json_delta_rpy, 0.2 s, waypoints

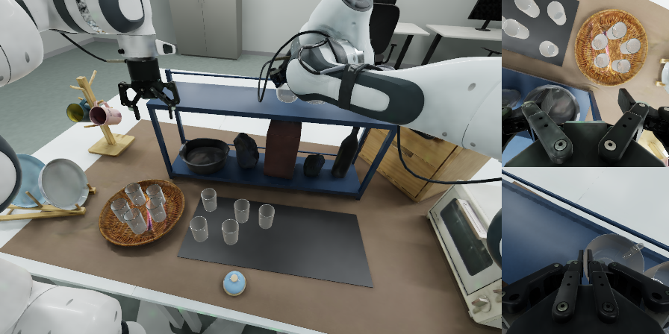R 679 70 411, 57 38 -73, 55 -83 0, 8. L 481 407 349, -16 -3 -99, -35 94 3, 88. Camera -36 26 700, 72 13 -68, 19 -98 2

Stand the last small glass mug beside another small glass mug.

{"right": {"position": {"x": 2.1, "y": 0.1, "z": -3.2}, "rotation": {"roll": 0.1, "pitch": -0.2, "yaw": -0.2}, "grip": 0.00}}
